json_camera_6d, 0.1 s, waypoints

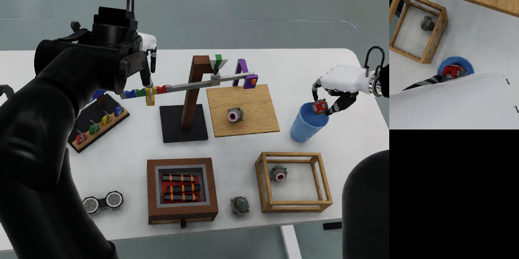R 325 -60 948, -47 62 63, -45 -78 43, 40, tips -45 117 186, -46 177 203, -49 123 148, -68 130 137, -88 137 128. L -90 -110 776, 34 60 72, 2 -77 64, 38, tips 36 108 189, 39 182 200, 43 125 148, 65 130 140, 85 134 133. Camera 850, 13 -50 -86
{"right": {"position": [0.325, -0.060, 0.948], "rotation": [-0.761, 0.076, -0.644, -0.445, -0.783, 0.434], "gripper": 0.040, "thumb": [-0.045, 0.117, 0.186], "index": [-0.046, 0.177, 0.203], "middle": [-0.049, 0.123, 0.148], "ring": [-0.068, 0.130, 0.137], "little": [-0.088, 0.137, 0.128]}, "left": {"position": [-0.090, -0.110, 0.776], "rotation": [-0.942, 0.202, 0.268, 0.016, -0.770, 0.637], "gripper": 0.038, "thumb": [0.036, 0.108, 0.189], "index": [0.039, 0.182, 0.200], "middle": [0.043, 0.125, 0.148], "ring": [0.065, 0.130, 0.140], "little": [0.085, 0.134, 0.133]}}

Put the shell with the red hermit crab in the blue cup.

{"right": {"position": [0.324, -0.062, 0.949], "rotation": [-0.766, 0.057, -0.640, -0.430, -0.786, 0.445], "gripper": 0.000, "thumb": [-0.045, 0.117, 0.186], "index": [-0.046, 0.177, 0.203], "middle": [-0.049, 0.123, 0.148], "ring": [-0.068, 0.130, 0.137], "little": [-0.088, 0.137, 0.128]}, "left": {"position": [-0.090, -0.109, 0.776], "rotation": [-0.940, 0.206, 0.271, 0.015, -0.770, 0.638], "gripper": 0.042, "thumb": [0.036, 0.108, 0.189], "index": [0.039, 0.181, 0.200], "middle": [0.043, 0.125, 0.148], "ring": [0.065, 0.130, 0.140], "little": [0.085, 0.134, 0.133]}}
